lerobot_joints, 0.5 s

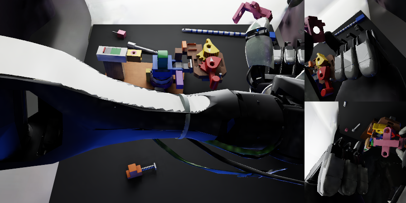R joints 9 -77 111 -133 57 59, 542 -170 200, -48 42 -77, -74 -66 10, 70, tips 38 120 70, 41 24 77, 23 74 4, 38 72 -9, 49 71 -26. L joints 21 -114 77 -106 -57 -44, 487 -155 161, 91 40 12, 32 -50 -81, 18, tips 34 -94 73, 34 -48 74, 17 -76 7, 31 -76 -4, 42 -80 -24. Camera 138 46 463, 56 0 -83, -4 -100 -3
{"right_j1.pos": 9.2, "right_j2.pos": -77.1, "right_j3.pos": 111.0, "right_j4.pos": -132.8, "right_j5.pos": 57.5, "right_j6.pos": 59.3, "right_grip.pos": 74, "right_thumb_x.pos": 37.5, "right_thumb_y.pos": 120.2, "right_thumb_z.pos": 69.6, "right_index_x.pos": 40.8, "right_index_y.pos": 24.1, "right_index_z.pos": 76.6, "right_middle_x.pos": 23.0, "right_middle_y.pos": 74.3, "right_middle_z.pos": 4.5, "right_ring_x.pos": 38.0, "right_ring_y.pos": 71.8, "right_ring_z.pos": -9.5, "right_little_x.pos": 49.4, "right_little_y.pos": 70.5, "right_little_z.pos": -26.0, "left_j1.pos": 20.8, "left_j2.pos": -114.5, "left_j3.pos": 76.5, "left_j4.pos": -106.3, "left_j5.pos": -57.0, "left_j6.pos": -43.6, "left_grip.pos": 19, "left_thumb_x.pos": 34.3, "left_thumb_y.pos": -93.9, "left_thumb_z.pos": 72.8, "left_index_x.pos": 34.5, "left_index_y.pos": -48.3, "left_index_z.pos": 74.5, "left_middle_x.pos": 17.2, "left_middle_y.pos": -76.4, "left_middle_z.pos": 7.4, "left_ring_x.pos": 31.0, "left_ring_y.pos": -75.6, "left_ring_z.pos": -3.8, "left_little_x.pos": 42.3, "left_little_y.pos": -79.5, "left_little_z.pos": -24.2}

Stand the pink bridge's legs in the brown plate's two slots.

{"right_j1.pos": 9.2, "right_j2.pos": -77.1, "right_j3.pos": 111.0, "right_j4.pos": -132.8, "right_j5.pos": 57.5, "right_j6.pos": 59.3, "right_grip.pos": 80, "right_thumb_x.pos": 37.6, "right_thumb_y.pos": 119.6, "right_thumb_z.pos": 69.6, "right_index_x.pos": 41.0, "right_index_y.pos": 24.7, "right_index_z.pos": 76.6, "right_middle_x.pos": 23.0, "right_middle_y.pos": 74.3, "right_middle_z.pos": 4.5, "right_ring_x.pos": 38.0, "right_ring_y.pos": 71.8, "right_ring_z.pos": -9.5, "right_little_x.pos": 49.3, "right_little_y.pos": 70.5, "right_little_z.pos": -26.0, "left_j1.pos": 20.9, "left_j2.pos": -115.0, "left_j3.pos": 77.3, "left_j4.pos": -106.3, "left_j5.pos": -56.4, "left_j6.pos": -43.4, "left_grip.pos": 0, "left_thumb_x.pos": 34.3, "left_thumb_y.pos": -94.0, "left_thumb_z.pos": 72.8, "left_index_x.pos": 34.5, "left_index_y.pos": -48.3, "left_index_z.pos": 74.5, "left_middle_x.pos": 17.2, "left_middle_y.pos": -76.4, "left_middle_z.pos": 7.4, "left_ring_x.pos": 31.0, "left_ring_y.pos": -75.6, "left_ring_z.pos": -3.8, "left_little_x.pos": 42.3, "left_little_y.pos": -79.5, "left_little_z.pos": -24.2}
